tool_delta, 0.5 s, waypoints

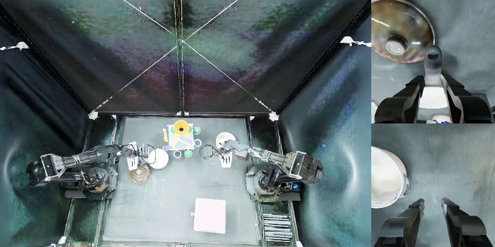R 201 1137 303, 0 100 -1, -2 -1 -100, 25. L -257 1174 304, 40 92 3, -13 3 99, 23. Camera 1241, -1 91 41, 100 1 0

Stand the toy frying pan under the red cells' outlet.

R500500500500500500501 L481437516480500463477
